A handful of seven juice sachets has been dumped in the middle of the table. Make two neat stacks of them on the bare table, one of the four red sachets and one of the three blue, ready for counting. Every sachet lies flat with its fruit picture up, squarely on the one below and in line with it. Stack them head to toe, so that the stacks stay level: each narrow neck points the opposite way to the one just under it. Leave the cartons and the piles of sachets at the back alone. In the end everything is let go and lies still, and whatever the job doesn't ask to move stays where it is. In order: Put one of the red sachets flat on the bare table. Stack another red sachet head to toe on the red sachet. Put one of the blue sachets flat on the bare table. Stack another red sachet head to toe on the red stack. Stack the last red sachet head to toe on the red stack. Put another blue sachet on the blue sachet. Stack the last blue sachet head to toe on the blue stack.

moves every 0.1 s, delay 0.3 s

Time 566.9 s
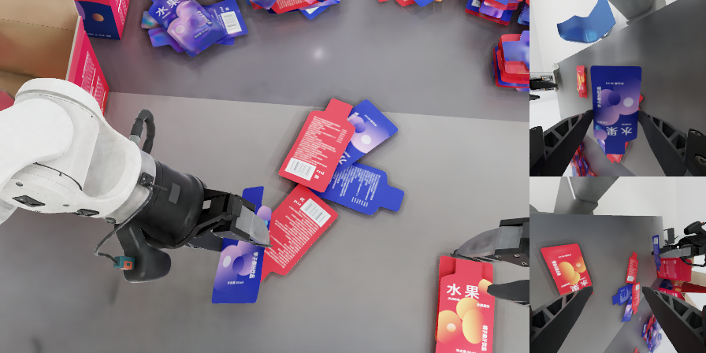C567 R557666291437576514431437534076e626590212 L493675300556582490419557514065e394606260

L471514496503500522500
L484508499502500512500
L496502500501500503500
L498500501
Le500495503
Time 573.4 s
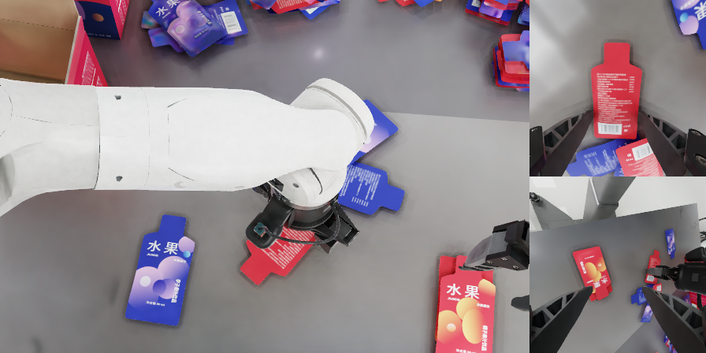C567 R560666288454588508420455540076e626591215 L512695314499600505426496567065e440602295

R497498501505498503500 L500492500
R493497502515492509500 L500481501
R488494504524486514500 L500471501
R487494501528483517500 L505470500501502493500
R484492501532481519500 L507474498501503488500
R483491501536479521500 L512474493501506476500e454501482
R482491499538477523500 L520471490503510465500e441513470
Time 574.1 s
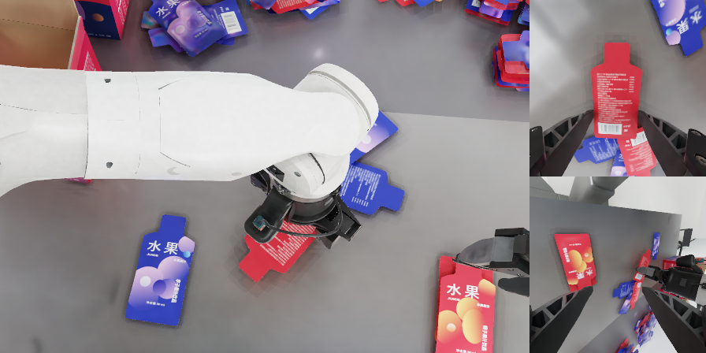C567 R556664291440577523424437514076e626588210 L513687313500600505426497567065e437598294

R481492497539475523500 L519471485503511461500
R482494497538476522500 L521470482502511459500
R487498500531481518500 L519469484501510458500
R489496503528484516500 L518468485502511458500
R493498502519489511500 L517469486503511459500
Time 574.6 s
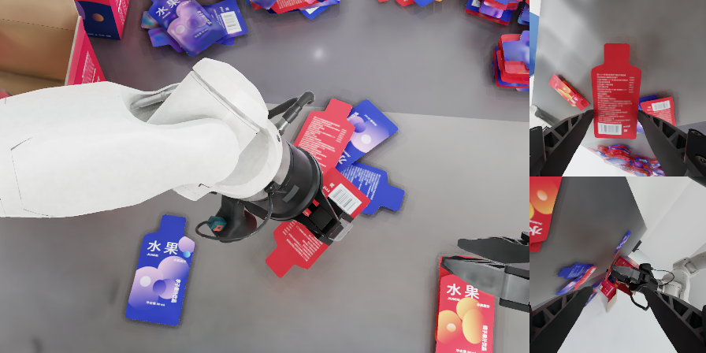C567 R547657295410530532457429445076e626592213 L521672310553584505445531577065e414602283

R497502501510494506500 L516471489502510460500
R499501500505497502500 L514476491502509464500
L512480493502507469500e517534500
R500500498 L507488497501504481500e513525499
R500500498 L503496501500501491500
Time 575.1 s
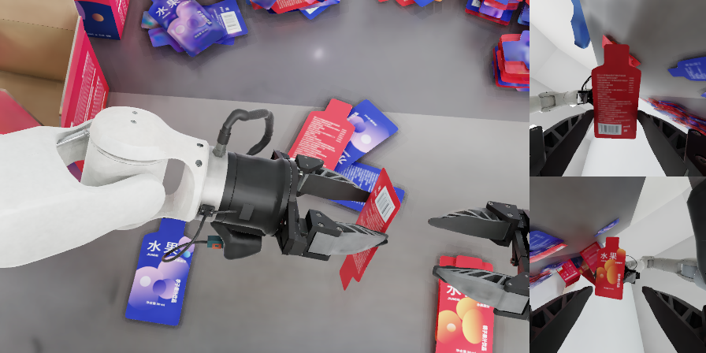C567 R543655296402500518485449415076e624606226 L531655301597523490497553585065e405612272

R500500498 L500498502501500497500
hold
hold
hold
hold
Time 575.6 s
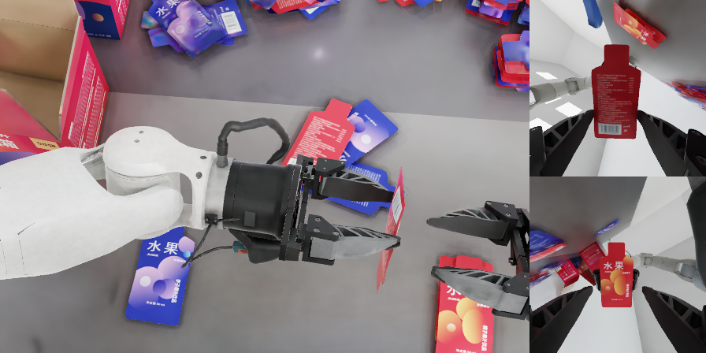C567 R542655296401500517485450415076e624606227 L534650300599499484514550585065e410621272

R495500500
R490500502500499500500
R481499504500498501500
R475497506501497501500
R477498504
R482498504
R488500502
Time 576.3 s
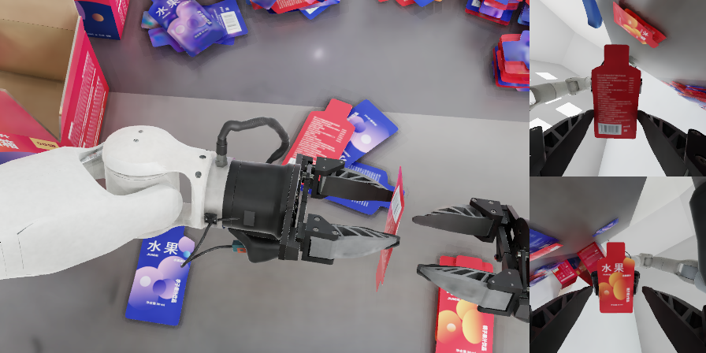C567 R537655297401500515487450414076e623608229 L534650300599499484514550585065e409621272

R492500500
R496500500500500500483
R497500500499500500483
R498500500499500500491
hold
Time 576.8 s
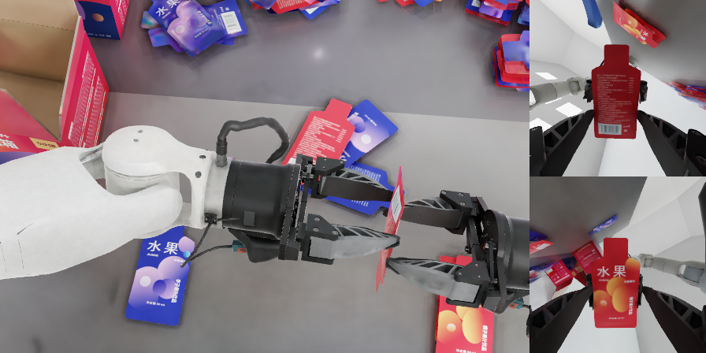C567 R531654298401500514488451414073e622610231 L534650300599499484514550585065e409621272

hold
hold
R499500500500500500506 L500500501500500500514
L500500501500500500513
R501500500 L494500501500500500508
R503501500 L488499501
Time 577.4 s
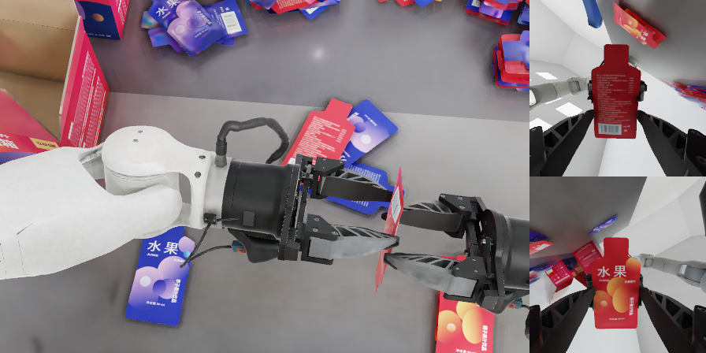C567 R530654298401500514488450414064e622610231 L534650300599499484514550585065e409621272

R509501500 L475500503499499501500
R515501499 L466500504498499502500
R515506500495505492500 L462505503490494510500
R512510500490509486500 L464508500484490516500
R508513498484513479500 L460510494479487522500
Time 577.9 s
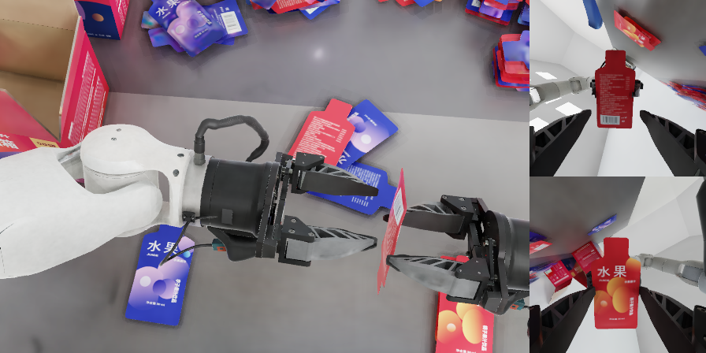C567 R531654298401499513489450414064e622610231 L528650300599499485514551585077e407619270

R506517497479517473500 L457512493475484526500
R505515495478518471500 L455511491474483527500
R503513495479518471500 L456510490474484527500
R503514496479518471500 L455510492474484527500
R503513496478517471500 L455510493475484527500
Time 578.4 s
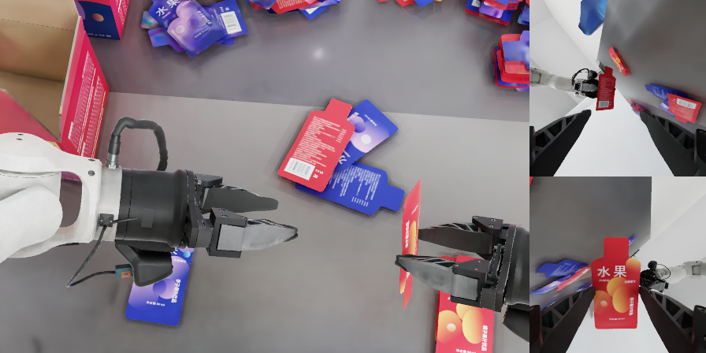C567 R537662298411535529455439435064e626598220 L506657302595531502475573564077e391605254

R504515497477518469500 L455511494475484527500
R505517496474519466500e484536564 L454511494475484527500
R507520493472520463500e472541580 L463508495480487522500
R508521490469522460500e458539593 L472505498485490516500
R508516488472518465500e458526582 L487502501493496507500
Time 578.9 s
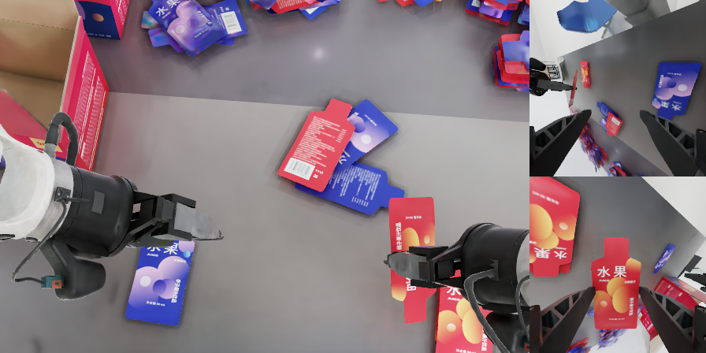C567 R541672297453584528412456483064e624599226 L480664299562578500422562507077e386595243

R506511487477513472500e462513567 L497501502
R502503493488506485500e477503537
R501500502498501496500
R502500502
hold
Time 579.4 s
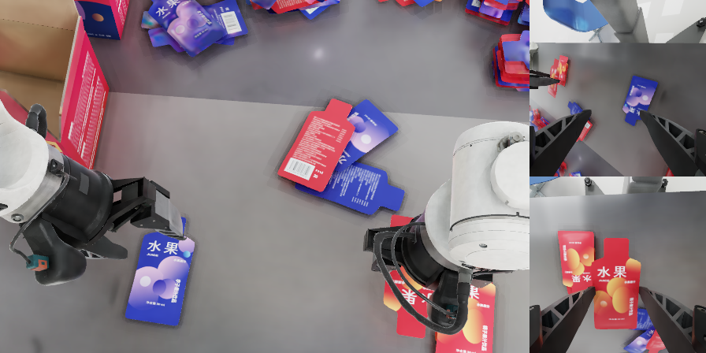C567 R543679294498600501401498515064e613609253 L471667298547588492412546489077e387595246

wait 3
R507504498
R513507495
R529515486
R542521480e524485463
R539521480e520485468
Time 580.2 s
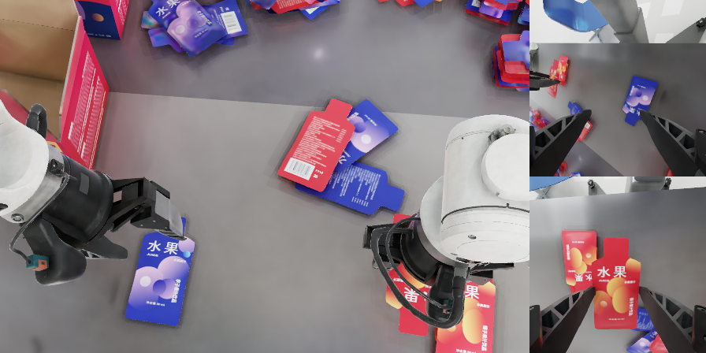C567 R545680295500600500401500516064e613609254 L471667298547588492412546489077e387595246

R528515486498500500500
R513513493
R506514497
R500509498
R499504499
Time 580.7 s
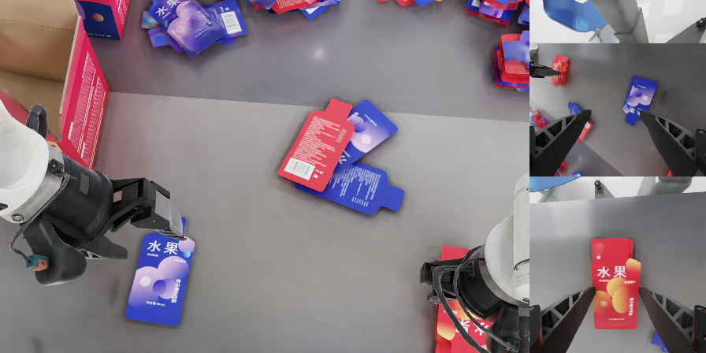C567 R560688288499600499401499516064e621604241 L471667298547588492412546489077e387595246

R499501500500500500514
R500502499500500500513
R500502499500500500508
hold
hold
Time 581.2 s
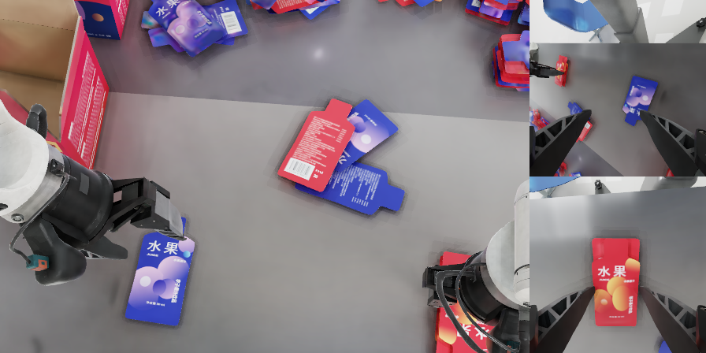C567 R561691287499600499401500516068e621605240 L471667298547588492412546489077e387595246

hold
R500494500 L504501503501501501500
R500487500 L508502506502502502500
R500474502 L523508519506507506500
R500464502 L536513531509512509500
R500462503 L547515537510515509500
R500464503 L548517542512515511500
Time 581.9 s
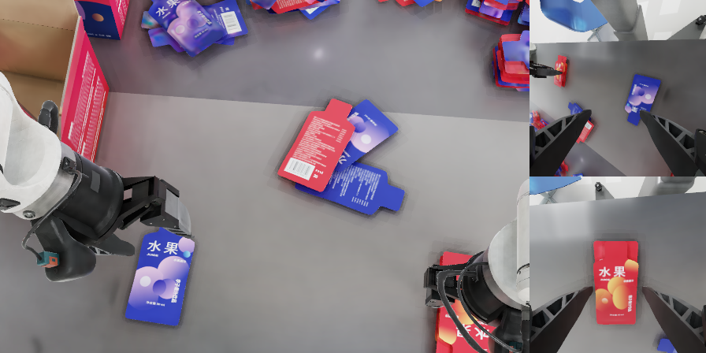C567 R561689286499600498401500516076e621604240 L473667299546589492411545491077e387596248

R500472503 L550517543512515511500
R500478503 L551517543512515511500e561522547
R501489502 L546516541511514511500e560520537
R501496502e501490501 L545516537509513509500
Re501489502 L527511527507508506500
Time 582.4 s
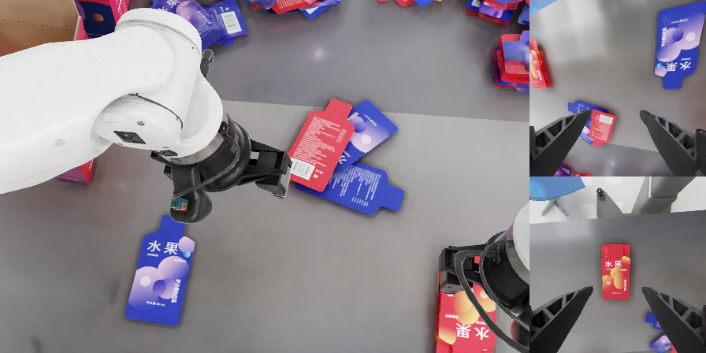C567 R561673287499600498401500516076e622599238 L497675317528596501407527523077e409604279

R502498500 L514506515504504503500
R501499500 L504503507
L502501502
hold
hold
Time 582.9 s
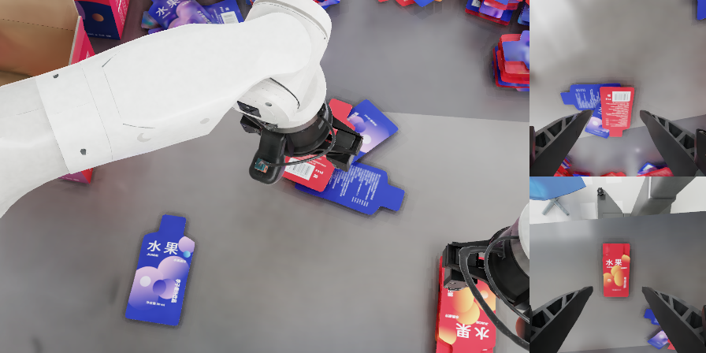C567 R561670287499600499401500516076e623596239 L515681333516598512411509545077e433610291

hold
hold
hold
L500505500
L500510500499500499500
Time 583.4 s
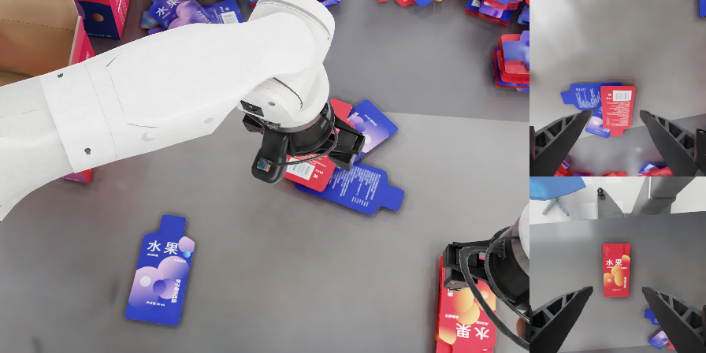C567 R561670287499600499401500516076e623596239 L516681333516598512411509545077e434610291

L500519498498501498500
L501525498498501497500
L501523498
L501518499e504500502
L503511499e505494504
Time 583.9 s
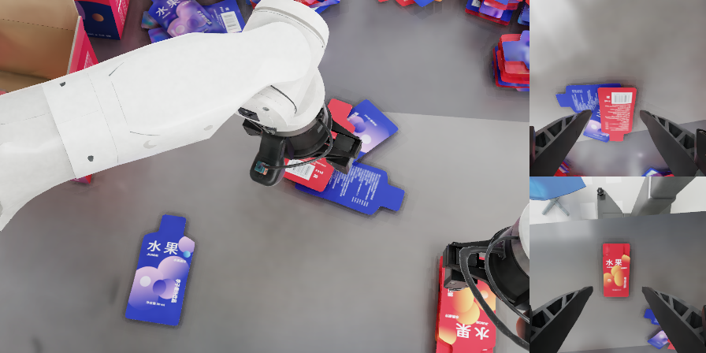C567 R561670287499600499401500516076e623596239 L516686333518598511412511546077e434612291

L501506502
L501503502500500500484
L501502500500500500484
L501501499500500500490
Le501495502
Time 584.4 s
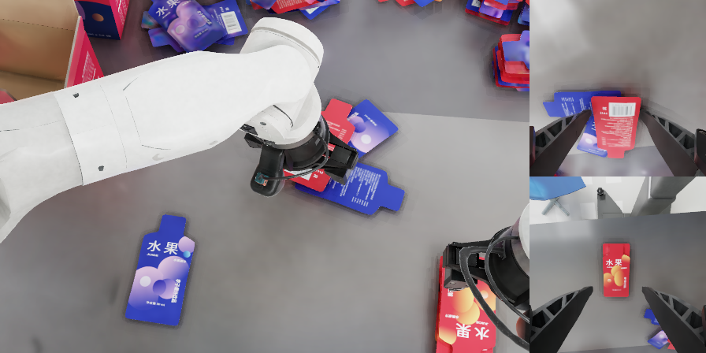C567 R561670287499600499401500516076e623596239 L517693333519598510412513546074e435613291

Le501495502
hold
L501501499500500500506
hold
R498499501501500503500 L500497499
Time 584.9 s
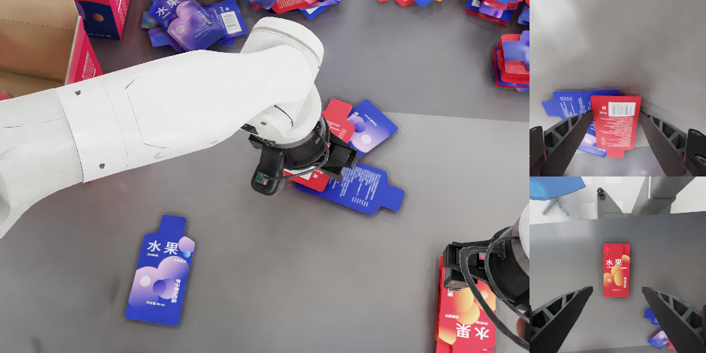C567 R561670287499600499401500516076e623596239 L517693333519598510412513546065e435612291

R497498501501500506500 L499493499
R492493504503500519500 L498481500
R487490507505500531500 L497470501
R489488509505502537500 L501469497499499494500
R487488508505502540500 L504473491497498488500
R488488507505502541500 L510475478493495476500e462500482
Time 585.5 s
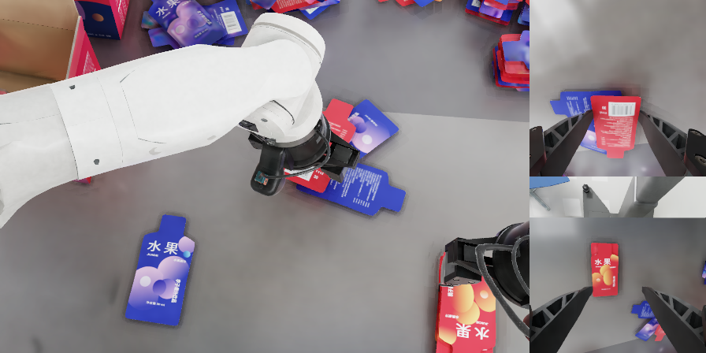C567 R557669288484599501402484514076e624595232 L516691332519598509412513546065e434610291

R486487506505501545500 L517473466490493466500e452510470
R486486506505501548500 L516473460489492462500
R485484506505500553500 L519471457489492460500
R485484505506500553500e496525530 L518472457488492460500
R486485503506499552500e493534537 L517472457488492461500
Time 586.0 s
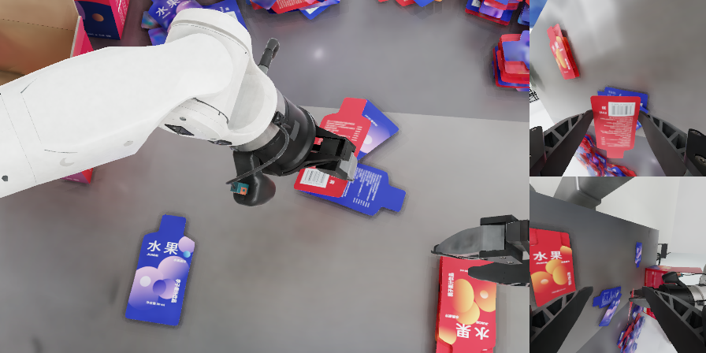C567 R549661293424564513437423509076e626593217 L521675321556583501422552534065e417610282

R492491499504499539500e493530530 L516473459488492462500
R496497497502499526500e494523521 L515473460488493462500e494530465
R500506498499500508500 L511481470491495471500e500527474
R500504500 L507488480493496481500
R500502500 L503493493497497491500
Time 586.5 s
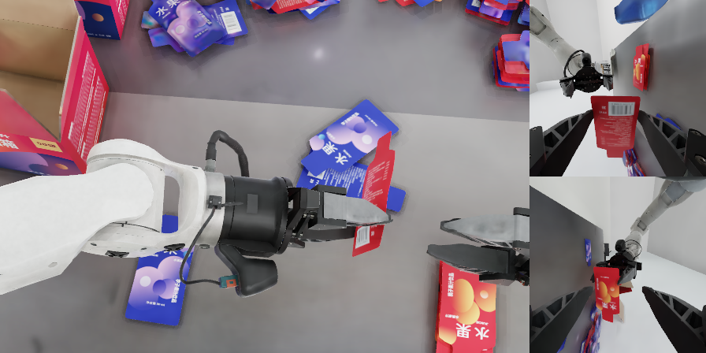C567 R543653296401504516496400500076e625601226 L531659300597523500477597508065e402621263

L501499498
hold
hold
hold
hold
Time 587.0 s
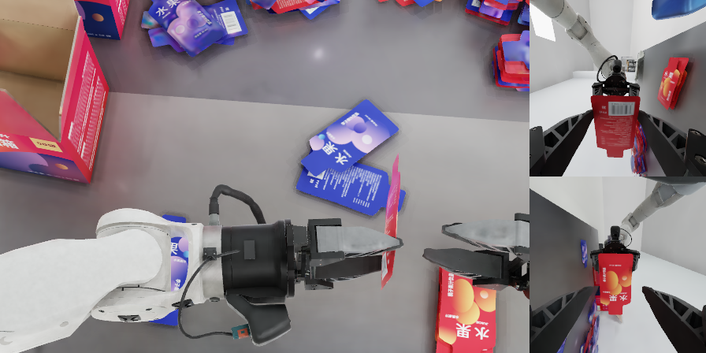C567 R543654296401500516500400500076e624603228 L533655292600500504500600499065e402628256

hold
R495500501
R491500503500499500500
R481498504
R475498506500498501500
R477497504
R482498503
R488499502
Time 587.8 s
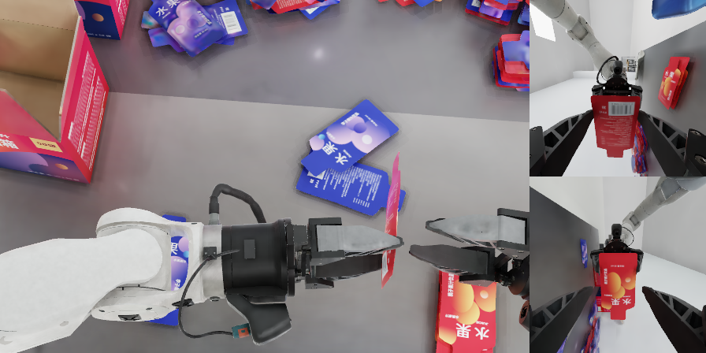C567 R538655298401501516499400501076e624604230 L533654292600500504500600499065e402628256

R492498500
R496499500500499500483
R497499500500499500483
R498499501500500500491
R499500500500500500495
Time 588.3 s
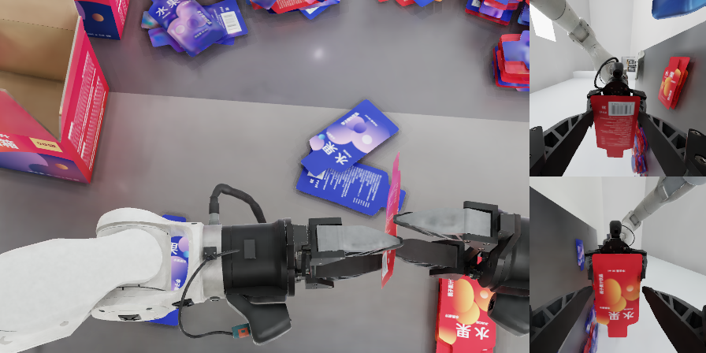C567 R531655299401500515500400501073e623606233 L533654292600500504500600499065e402628256

hold
hold
R499499500500500500506 L499500499500500500514
L499500499500500500513
R501499500 L492501499500500500508
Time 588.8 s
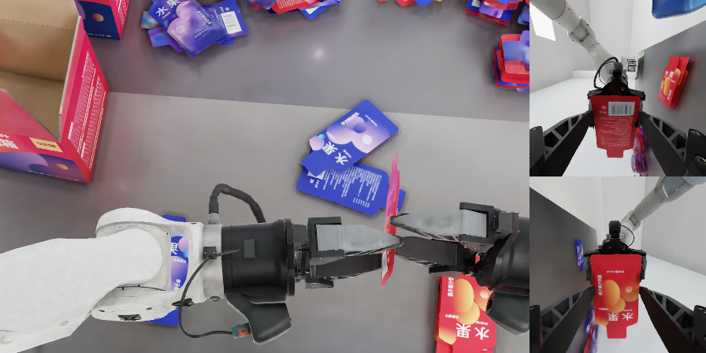C567 R531654299401500514500400501064e622606233 L533654293600500504500600499065e402628256

R503500500 L486502500
R509500499 L474503500500500502500
R515501498500500499500 L465502499500500503500
R515506499499500489500 L455507502498500514500
R512511500497500481500 L451511503496501524500
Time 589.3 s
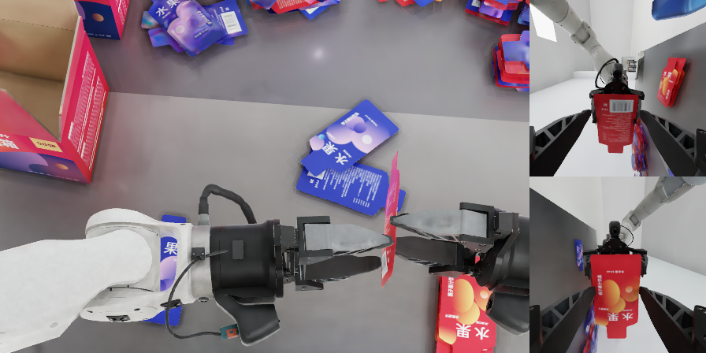C567 R531654299401500514500400501064e623606232 L529654292600500503500600499076e400624255

R511512500497501471500 L442509507495501533500
R510516499496500462500 L436512507494501539500
R510515498496499459500 L433511509495502540500
R510516498495499456500 L433512509495502540500
R512519497495499452500 L441510509496502535500
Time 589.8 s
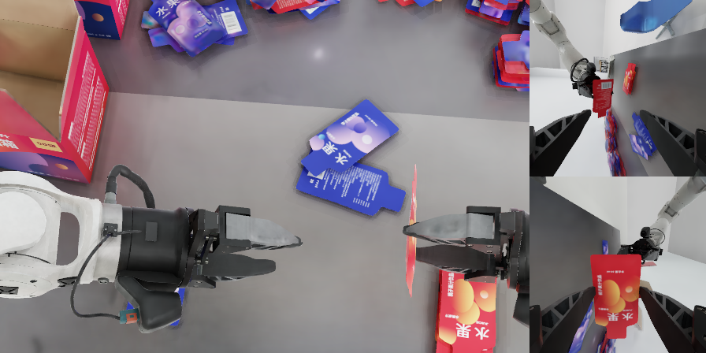C567 R537661298405528514473404506064e625600227 L506660293594534501467594493076e389607247

R513520496494499448500 L449508507496502530500
R514521495493499446500e483510557 L470504506498500517500
R516521493492499444500e471514574 L488500505500499507500e501506502
R512515493493499453500e468511570 L495500502e501506500
R508510493495498463500e468505560
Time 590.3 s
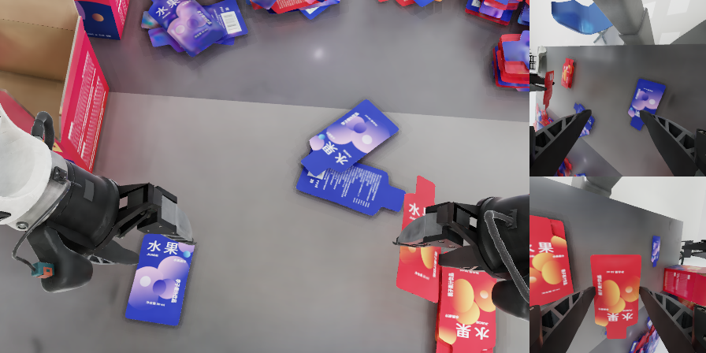C567 R543672299448585509416447515064e624597233 L473666297550586492414549489076e386598244

R501504496498498483500
R501502500499500496500
R502500501
Re500494502
Re500494501
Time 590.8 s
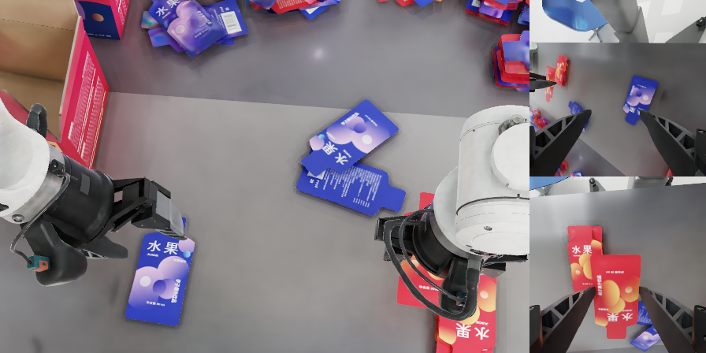C567 R547678297501600501401500516064e614600256 L471666298546588492412546489076e387599245

hold
hold
hold
R505503494
R509506490
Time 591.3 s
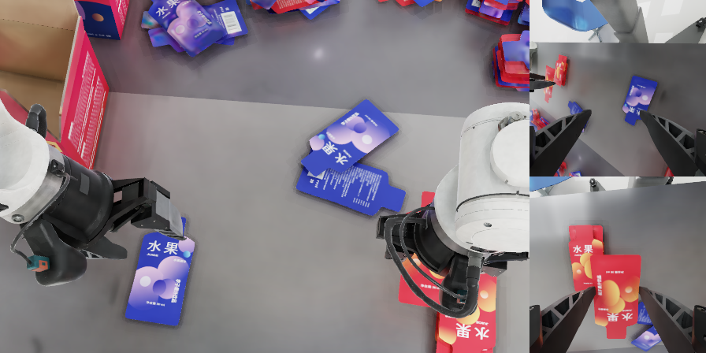C567 R547678297501600500401501517064e614599256 L471666298546588492412545489076e387599245

R521514476
R530521464
R527521464
R519517473
R509514486
R503513493
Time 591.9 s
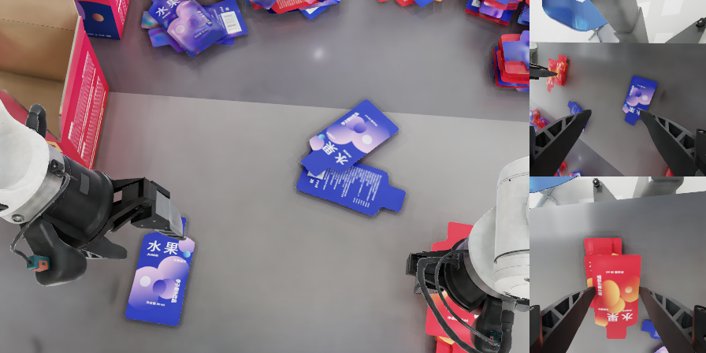C567 R557684287501600501401501517064e619599246 L471666298546588492412545489076e387599245

R500508498
R500504498e499496504
R500502500500500500514e499495504
R500501501500500500513
R499500500500500500508
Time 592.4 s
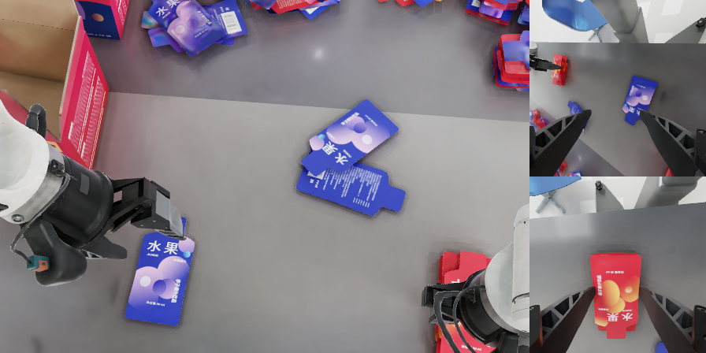C567 R560689282501600500401501517064e622600240 L471666298546588492412545489076e387599245

hold
hold
hold
R500494500 L504502503501502500500
R500488500 L508503506501504501500
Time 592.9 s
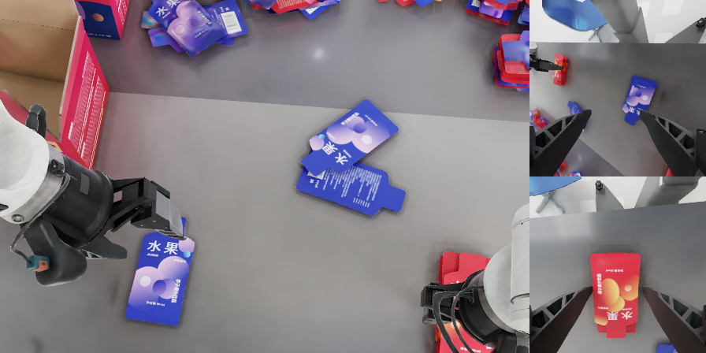C567 R560690282501600500401501517076e622599241 L471666298546588492412545489076e387599245

R500475501 L524507518505512503500
R500465501 L538510531509519504500
R500462503 L549513538510524504500
R500464504 L550514543511525505500
R500472503 L551515544511525506500
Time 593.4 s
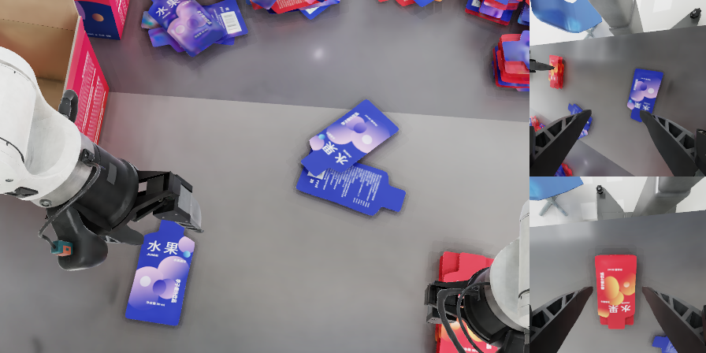C567 R560685281501600499401501517076e622597240 L475668302543590492410543498076e390605251

R501479503 L551515544512525506500
R501490502 L551515543512524506500
R501496502 L547515549513526508500e570425555
L543515548513526508500e580439541
L539514549513525509500e583458527
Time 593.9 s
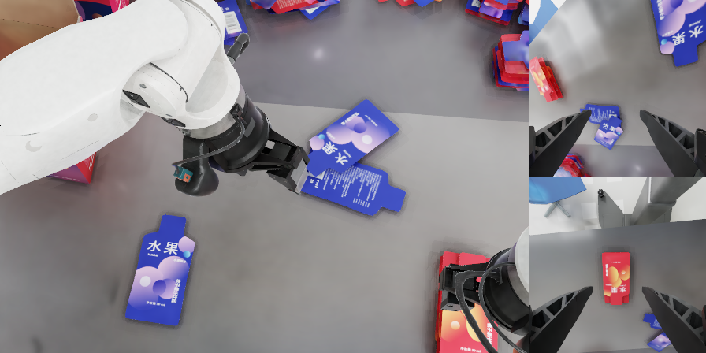C567 R560669282501600500401501517076e623592237 L506676322532594493419531549076e419612282

Re500492502 L526508537509517507500e562474515
Re500491502 L511502523505507504500e535485505
L499501511503501502500
L499500503
hold
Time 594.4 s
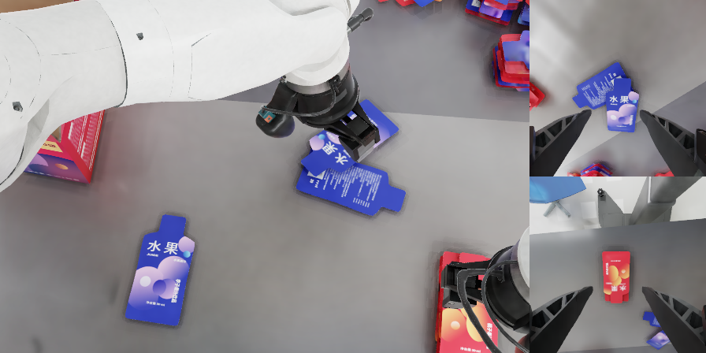C567 R560668282501600500401501517076e623591237 L525682339523597499439515578076e449592297

hold
hold
hold
hold
hold
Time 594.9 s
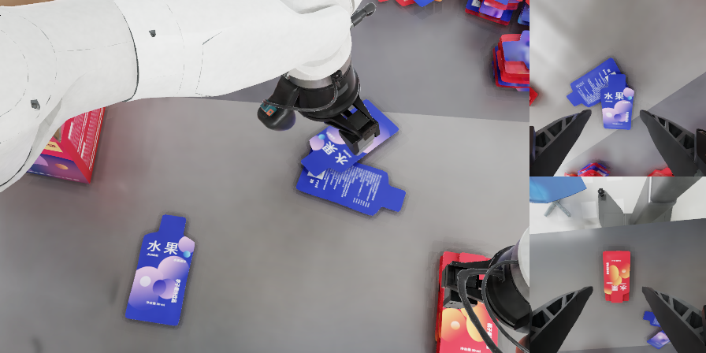C567 R560668282501600500401501517076e623590237 L525683340522598501440513579076e451590297

L501505500
L502510500
L504519499500499501500
L505526499501498502500e518502501
L504524499e519499500
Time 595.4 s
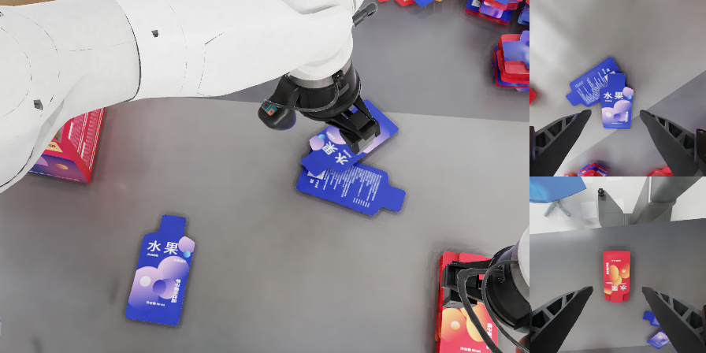C567 R560668282501600500401501517076e623590237 L525683341521598501440512579076e451590297

L500516502
L501509503
L502508500
L501505500500500500484e508494500
L500503500500500500484e509491500
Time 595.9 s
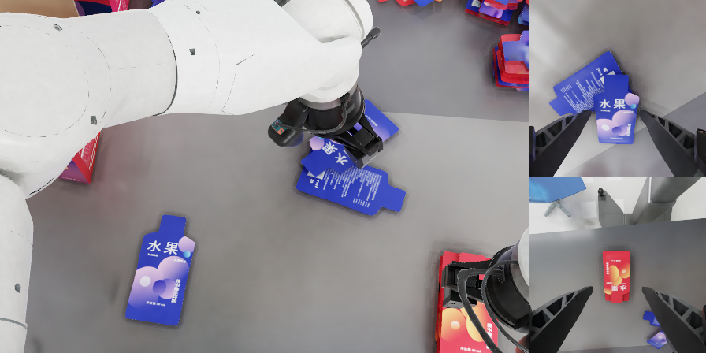C567 R560668282501600500401501517076e623590237 L527693341520598503438510578076e458592297

L499501499500500501490
hold
hold
hold
L499501499500501500506
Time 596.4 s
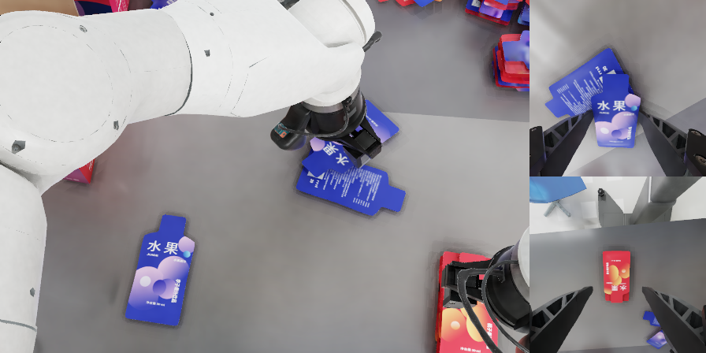C567 R560668282501600500401501517076e623590237 L528694341520598503438510578065e461591297

L499497499
L499493499
L499481501
L499471502
L493473496501496499500e490470498
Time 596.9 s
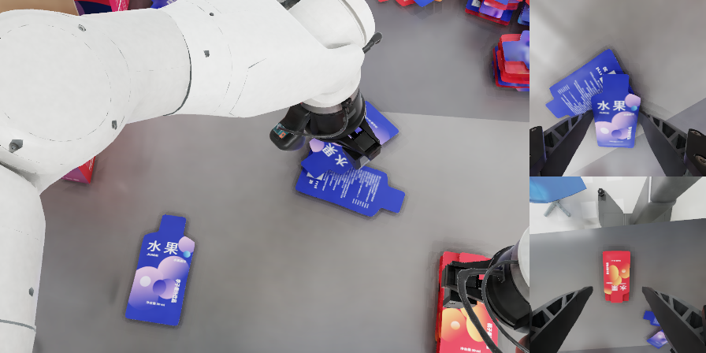C567 R560668282501600500401501517076e623590237 L528694340519598503439510578065e461591297

L486481488501492500500e484468496
L467490474502485502500
L457494462503478502500
L450498452503476503500
L451497449503475502500
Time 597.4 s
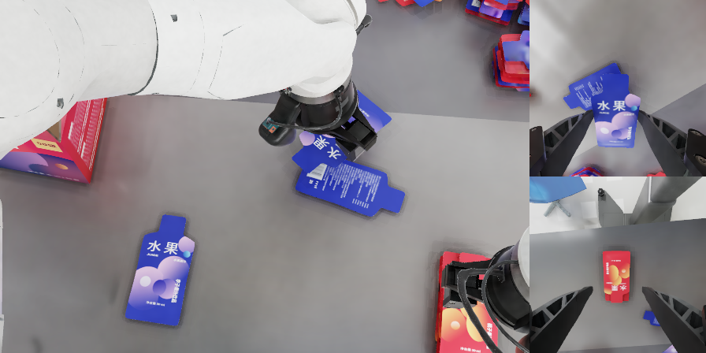C567 R560668282501600500401501517076e623590237 L522684337519598506431509571065e453579296

L450497450503475502500e447497481
L451497451503476502500e448505480
L467498461501482500500
L478498473501489500500
L489497489501494500500
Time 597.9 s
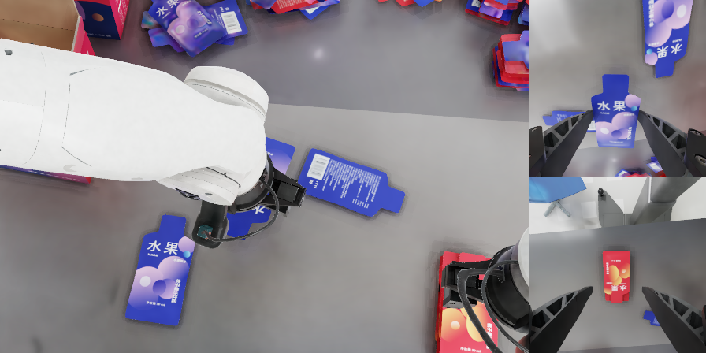C567 R560668282501600500401501517076e623590237 L497682319509598519407501536065e430570290

L497499496
L500499502
L500499502
L500499502
L500499502
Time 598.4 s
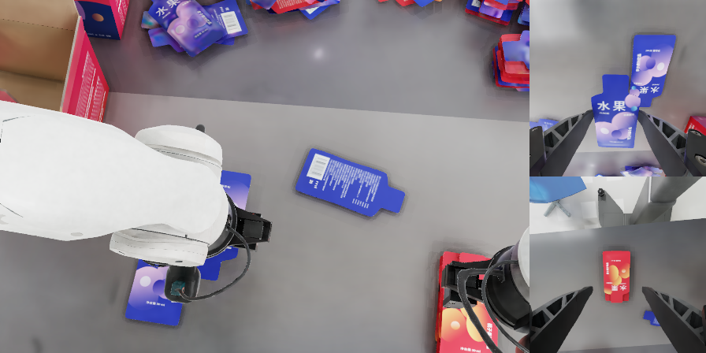C567 R560668282501600500401501517076e623590237 L486681307504598522402501517065e419571284

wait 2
L495502497
L489505493
L474515482
L462521474
L465521473
L476516480e477513482
L489513490e487513492
L496514493
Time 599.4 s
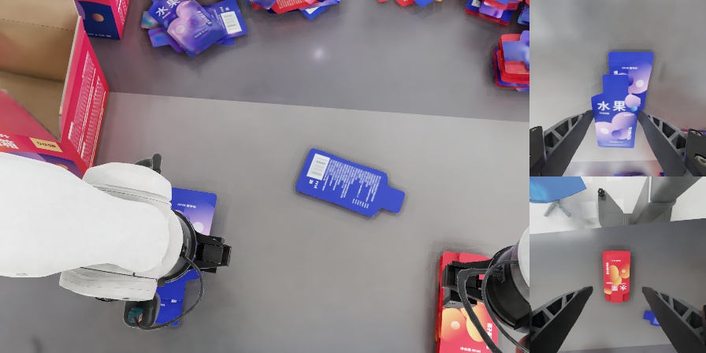C567 R560668282501600500401501517076e623590237 L475687303504597523401500517065e412573280

L500508498
L500504499
L500502499500500500514
L500502499500500500513
L500502498499500500508
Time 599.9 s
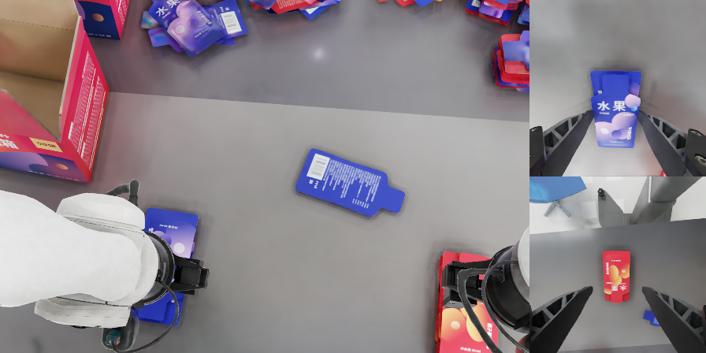C567 R560668282501600500401501517076e623590237 L469693298504597522401500517065e406578277

L500502498
L500501498
L501501499
hold
hold
